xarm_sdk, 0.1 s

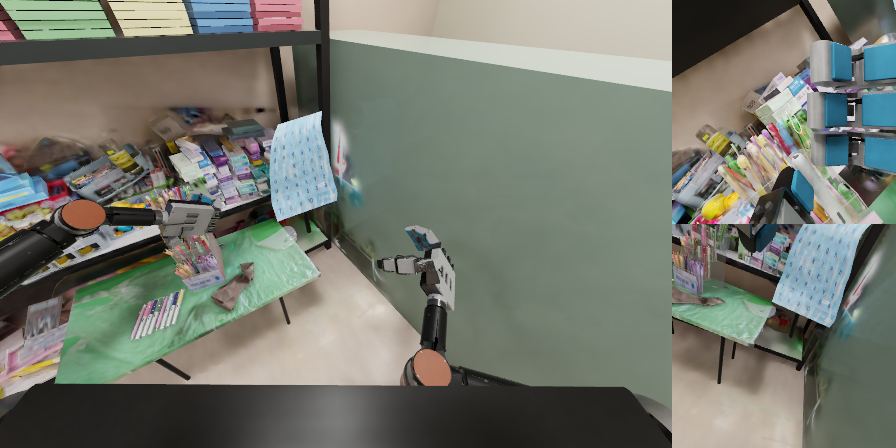R 532 -169 320, 40 72 -57, -63 67 40, 140, tips -102 -33 150, -162 -198 129, -134 -218 125, -104 -235 124. L 721 508 337, 76 65 5, 65 -75 -11, 6, tips -99 74 130, -84 91 118, -54 98 107, -28 111 97. Base. Camera 127 -2 837, 73 0 -69, 0 -100 1
right.set_servo_cartesian([531.8, -168.9, 320.1, 144.6, 45.9, -163.6])
right.set_gripper_position(839)
right.move_thumb(-101.6, -33.4, 149.6)
right.move_index(-162.2, -198.3, 128.6)
right.move_middle(-134.3, -218.3, 125.4)
right.move_ring(-104.2, -235.1, 123.8)
left.set_servo_cartesian([720.7, 508.2, 336.9, -65.7, -82.8, -73.5])
left.set_gripper_position(33)
left.move_thumb(-99.4, 73.7, 130.1)
left.move_index(-84.4, 91.3, 118.3)
left.move_middle(-54.3, 98.4, 106.9)
left.move_ring(-28.1, 111.0, 96.6)
base.move(0.0, 0.0, 0.0)

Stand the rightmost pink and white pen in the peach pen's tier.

right.set_servo_cartesian([531.8, -168.8, 320.2, 144.6, 46.0, -163.6])
right.set_gripper_position(847)
right.move_thumb(-101.7, -33.6, 149.6)
right.move_index(-161.8, -197.8, 129.0)
right.move_middle(-133.7, -217.5, 126.0)
right.move_ring(-103.9, -234.6, 124.1)
left.set_servo_cartesian([721.9, 508.5, 326.8, -65.5, -82.7, -73.9])
left.set_gripper_position(29)
left.move_thumb(-98.6, 73.9, 129.8)
left.move_index(-84.6, 91.7, 118.7)
left.move_middle(-54.0, 97.9, 106.3)
left.move_ring(-28.1, 111.0, 96.7)
